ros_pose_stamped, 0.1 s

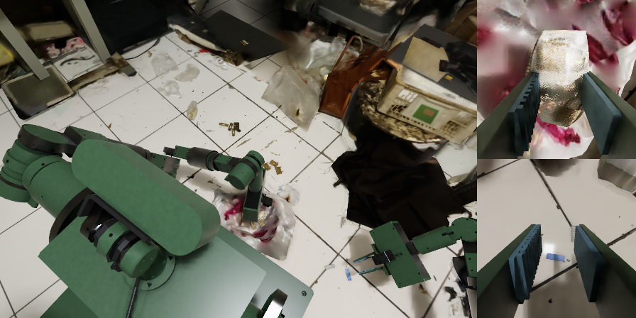R 336 -356 139, -43 37 -82, 66 76 0, 28. L 312 0 102, -8 -12 -99, -92 -37 12, 32. Camera 8 -137 974, 43 30 -85, 57 -82 0
right_pose: {position: {x: 0.3362, y: -0.3564, z: 0.1385}, orientation: {x: -0.334, y: -0.894, z: -0.103, w: 0.282}}
right_gripper: {position: 0.0278}
left_pose: {position: {x: 0.3117, y: 0.0003, z: 0.1016}, orientation: {x: 0.829, y: -0.555, z: 0.002, w: 0.071}}
left_gripper: {position: 0.0325}

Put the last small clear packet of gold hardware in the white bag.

right_pose: {position: {x: 0.3363, y: -0.3565, z: 0.1387}, orientation: {x: -0.334, y: -0.893, z: -0.103, w: 0.282}}
right_gripper: {position: 0.0281}
left_pose: {position: {x: 0.3133, y: -0.0003, z: 0.0643}, orientation: {x: 0.830, y: -0.553, z: 0.004, w: 0.068}}
left_gripper: {position: 0.0268}
